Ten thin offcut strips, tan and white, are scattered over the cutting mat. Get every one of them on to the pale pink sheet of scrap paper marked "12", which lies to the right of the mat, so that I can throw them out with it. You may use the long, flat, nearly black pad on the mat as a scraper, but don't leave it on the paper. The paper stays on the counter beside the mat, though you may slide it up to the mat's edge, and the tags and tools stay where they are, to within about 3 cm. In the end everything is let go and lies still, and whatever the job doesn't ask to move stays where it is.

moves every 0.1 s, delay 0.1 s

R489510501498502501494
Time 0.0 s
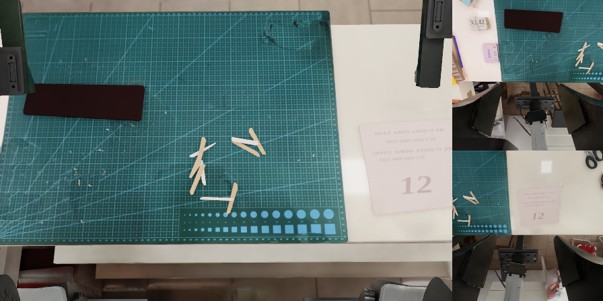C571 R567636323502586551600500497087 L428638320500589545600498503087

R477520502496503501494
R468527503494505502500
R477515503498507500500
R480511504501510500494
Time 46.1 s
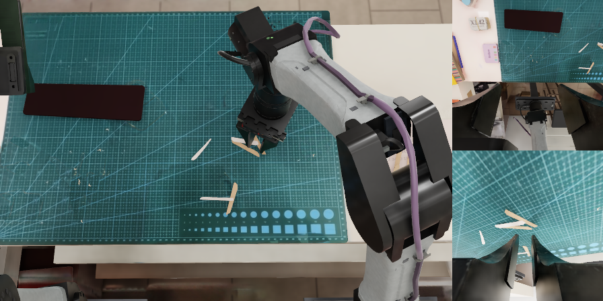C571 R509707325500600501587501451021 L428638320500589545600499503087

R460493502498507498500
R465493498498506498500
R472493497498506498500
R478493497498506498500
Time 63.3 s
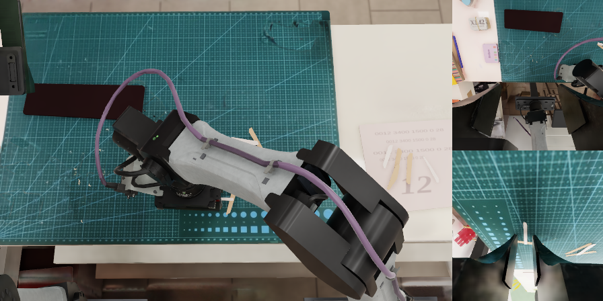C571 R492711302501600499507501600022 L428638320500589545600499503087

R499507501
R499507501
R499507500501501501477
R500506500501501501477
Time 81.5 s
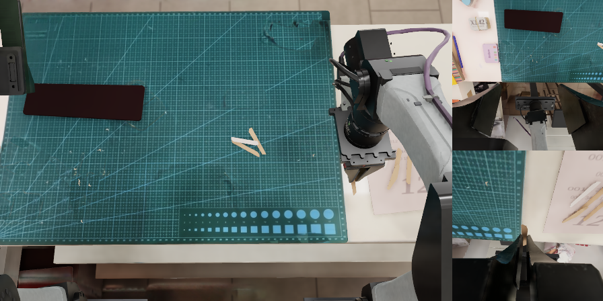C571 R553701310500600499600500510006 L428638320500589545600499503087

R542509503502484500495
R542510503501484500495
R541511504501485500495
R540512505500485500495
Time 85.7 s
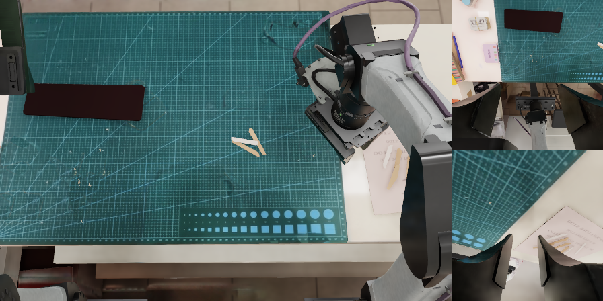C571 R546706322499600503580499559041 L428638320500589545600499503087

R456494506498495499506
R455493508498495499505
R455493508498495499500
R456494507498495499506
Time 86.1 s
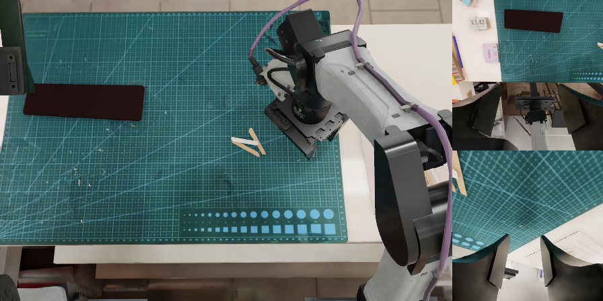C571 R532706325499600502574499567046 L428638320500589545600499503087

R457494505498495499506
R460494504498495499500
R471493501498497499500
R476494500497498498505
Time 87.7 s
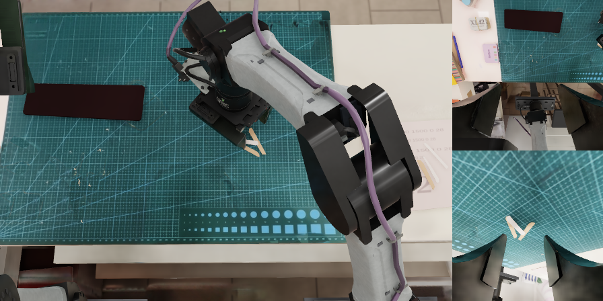C571 R507707331498600502563499578056 L428638320500589545600499503087

R497494495
R497494496
R497494496
R498495496
R500497496
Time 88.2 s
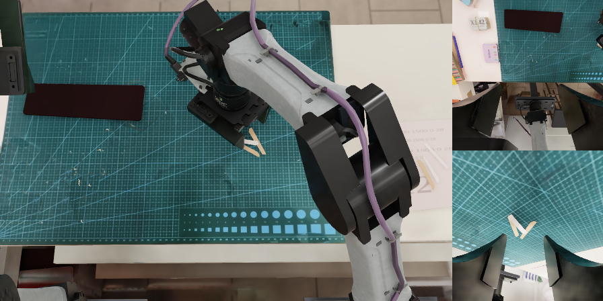C571 R506706330499600501563500577056 L428638320500589545600499503087

R501499498
R501500500
hold
hold
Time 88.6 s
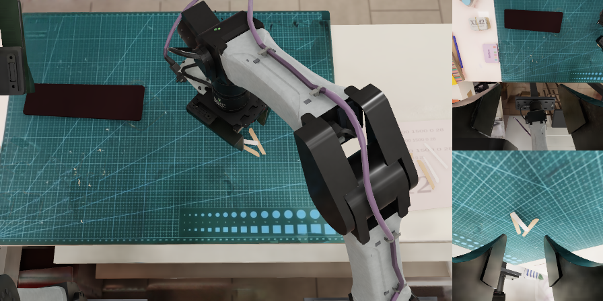C571 R506705329500600500564500577056 L428638320500589545600499503087

hold
R499512500
R499523499
R499526499
R498525500
R497517503
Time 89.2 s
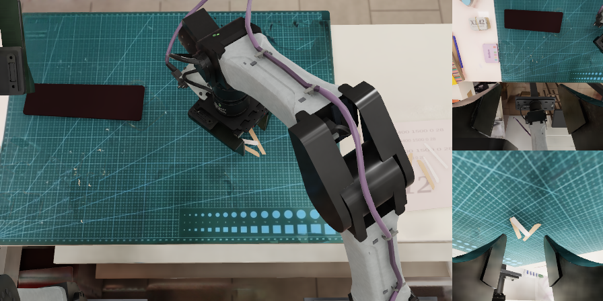C571 R507710328502600498564500577056 L428638320500589545600499503087

R496510505503500502500
R497508504503500502500
R498507503
R498507502
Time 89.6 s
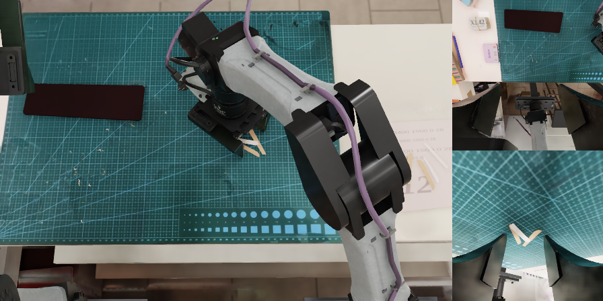C571 R507711328501600499564500577056 L428638320500589545600499503087

R499507502
R499505501501500501494
R499505500500500502494
R499505500500500502488
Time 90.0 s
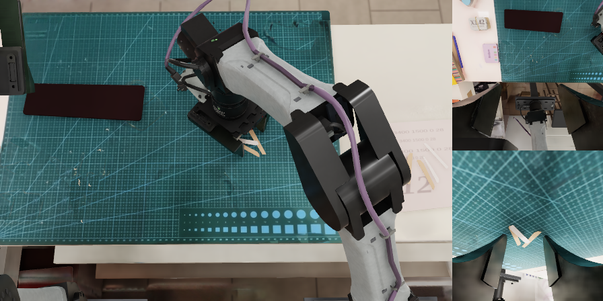C571 R507712329502600500564499577052 L428638320500589545600499503087

R500505500500500502488
R500505500500500501488
R500505500500500501488
R500505500499500501488
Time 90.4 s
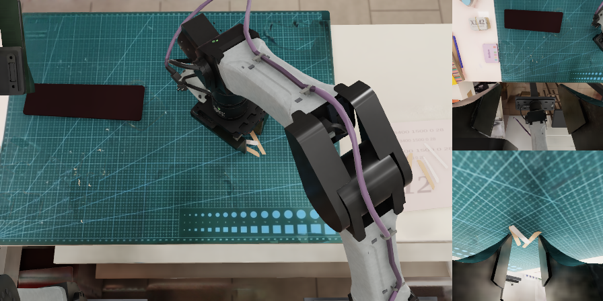C571 R506712329501600501564499577035 L428638320500589545600499503087

R500504500499500501488
R500502500499500501488
R500502499499500501488
R500502499499500501488
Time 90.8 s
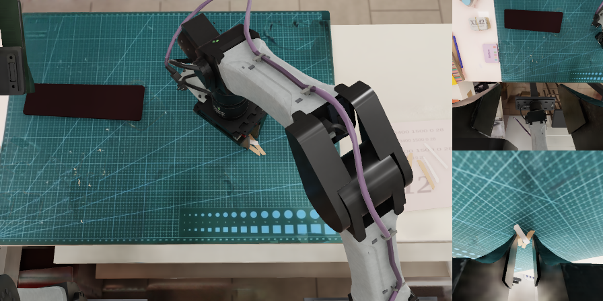C571 R506712329501600501564498577018 L428638320500589545600499503087

R500502499499500501490
R500502499498500501492
R500502499498500501493
R500502499499500501493
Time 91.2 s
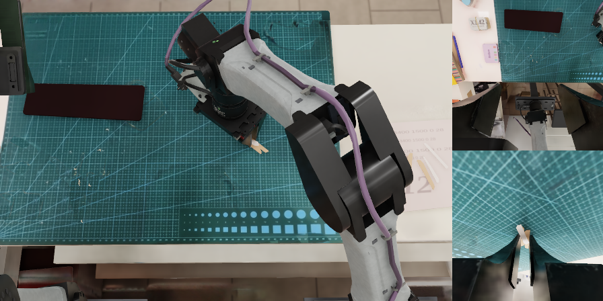C571 R506712329501600501564498577013 L428638320500589545600499503087

R499502499499500501495
R499502499499499501504
R499486499
R499470498
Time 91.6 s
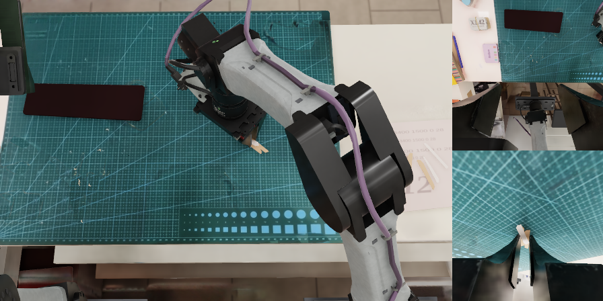C571 R506712329501600501564498577013 L428638320500589545600499503087

R514461496
R530452494
R529456494
R522461494
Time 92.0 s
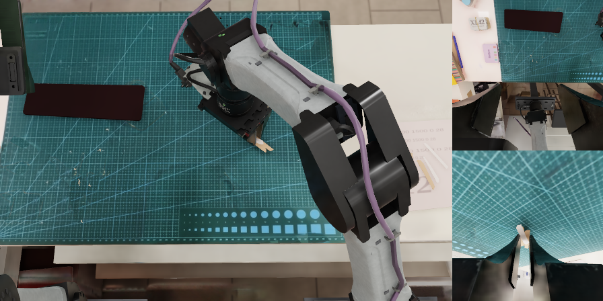C571 R512706329501600500565499576013 L428638320500589545600499503087

R509472493
R504479491
R504480492
R503480492
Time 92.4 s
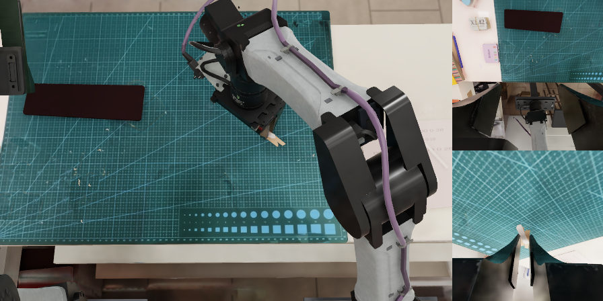C571 R514704329500600500565499576013 L428638320500589545600499503087

R503481494
R501485496
R500491498
R499497500
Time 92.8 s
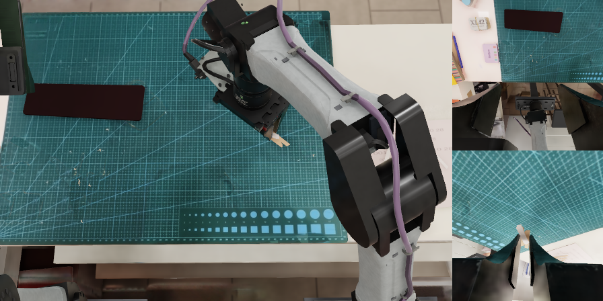C571 R515699328500600500564499577013 L428638320500589545600499503087

R498500502
R497500503
R497500503
R497500503
R498500503
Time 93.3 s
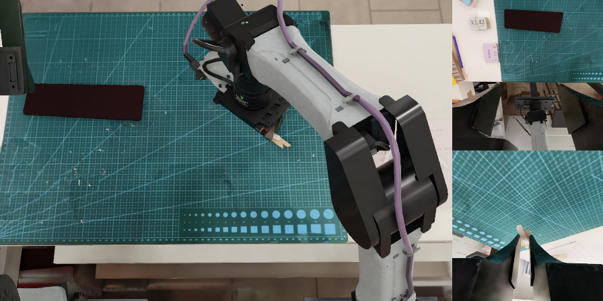C571 R515699327501600500564500577013 L428638320500589545600499503087

R499500503
R499501502
R500502501
R500502501
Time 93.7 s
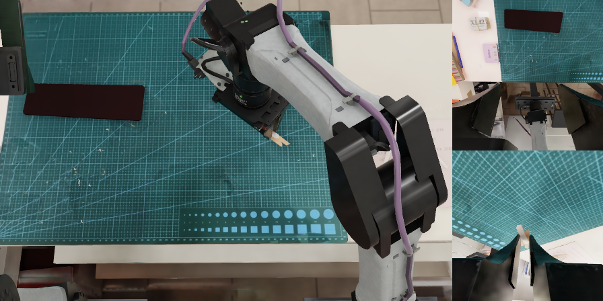C571 R514699328500600501564499577013 L428638320500589545600499503087

R500502501
R515503498
R530505496
R537506494
R544504496
R543502499503500501500
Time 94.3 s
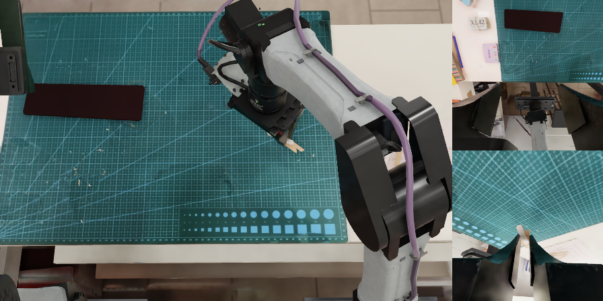C571 R524700325501600497564501577013 L428638320500589545600499503087

R539503499504499501500
R541504498503498501500
R542505498503498501500
R540505498503498500500
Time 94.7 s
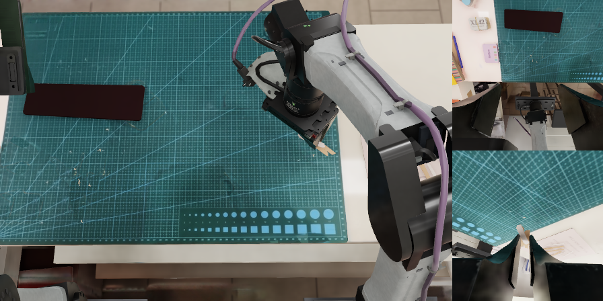C571 R537701324501600497565502576013 L428638320500589545600499503087

R541505498504498500500
R542505497504497500500
R542505497504498500500
R543505497503498500500
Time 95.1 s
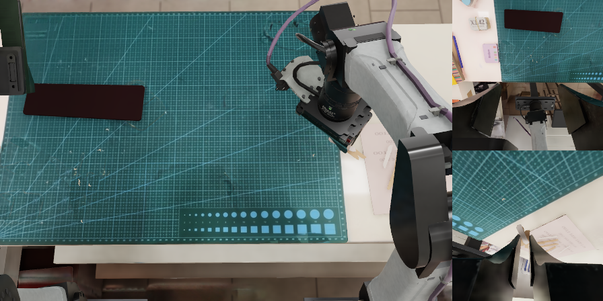C571 R550702322500600497565502576013 L428638320500589545600499503087

R544505497503497500500
R541506496503497500500
R539505495503497499500
R534505496503497499500
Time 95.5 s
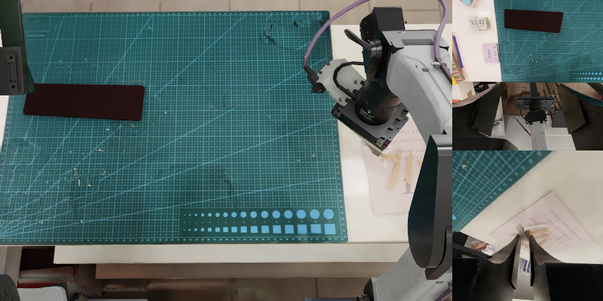C571 R563703321499600497566502575013 L428638320500589545600499503087

R531504497503497499500
R527504497503497499500
R522504497502497499500
R516507497502498499500
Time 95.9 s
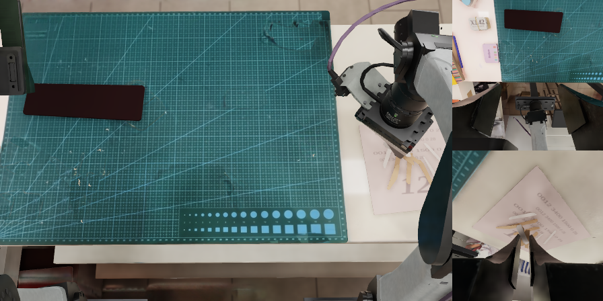C571 R571704321499600498564502576013 L428638320500589545600499503087

R512509498
R510512498
R509512498
R509513497
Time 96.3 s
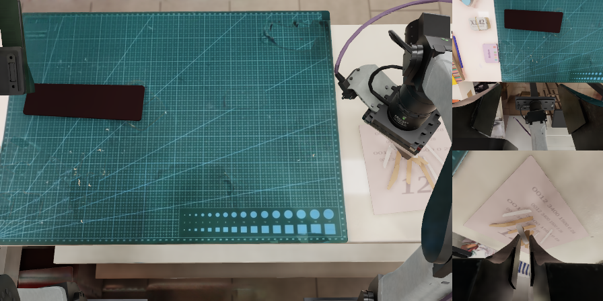C571 R573705321499600499563501577013 L428638320500589545600499503087

R509514497
R508514497
R507512497500500499515
R505511497500501499515
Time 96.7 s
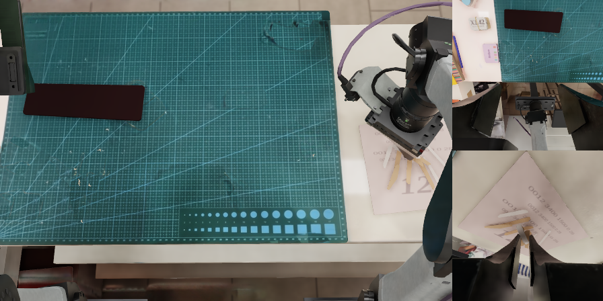C571 R574706321499600501563500578015 L428638320500589545600499503087

R505511496499501499511
R504510495
R504510495
R504509496
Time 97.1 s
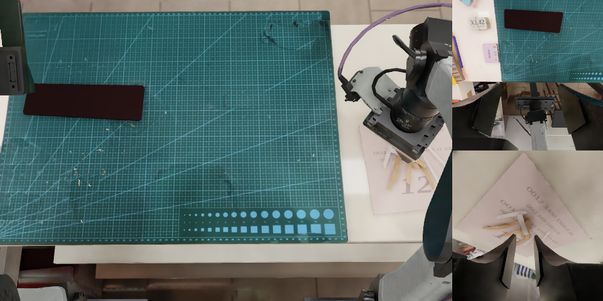C571 R575707321499600501563500577027 L428638320500589545600499503087

R503506498
R503504499
R502502499
hold
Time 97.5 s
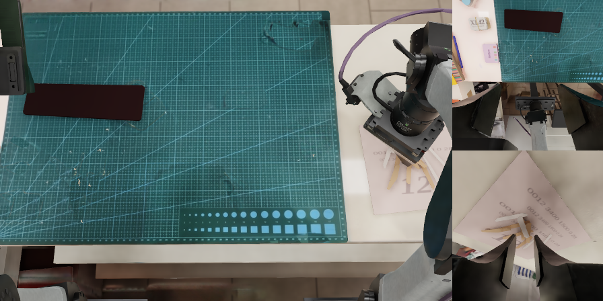C571 R575709321499600501564500577027 L428638320500589545600499503087

hold
hold
hold
R500477499500500500512
R500455499500500500512
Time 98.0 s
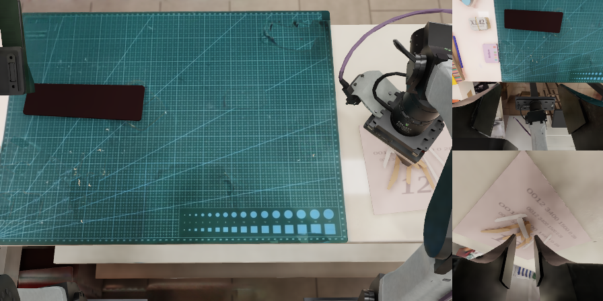C571 R575709321499600500564500577031 L428638320500589545600499503087

R500433499500500500520
R500417499501500500513
R499435493500500500508
R497460485
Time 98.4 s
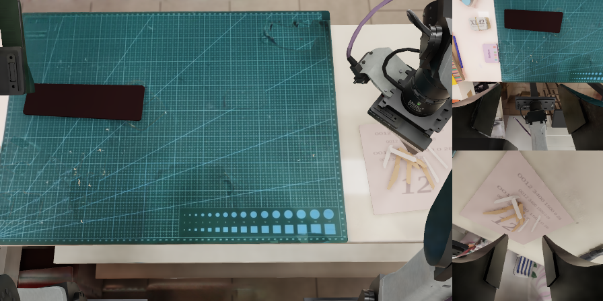C571 R576691326500600505564496577051 L428638320500589545600499503087

R495481481495500501500
R496487485496500501500
R498487490
R498487492
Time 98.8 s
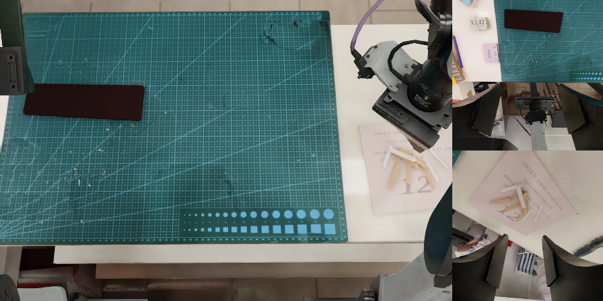C571 R576690322499600500564501577051 L428638320500589545600499503087

R499487495
R499488498
R500492501
R500497501
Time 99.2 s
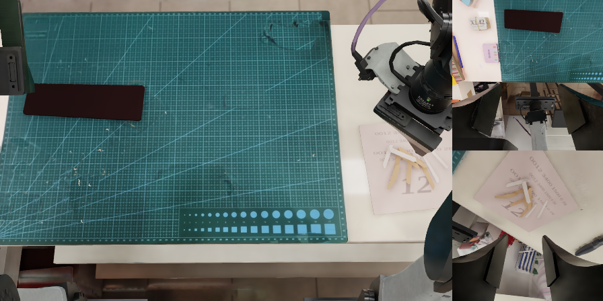C571 R575687320499600500564500577051 L428638320500589545600499503087

hold
hold
hold
hold
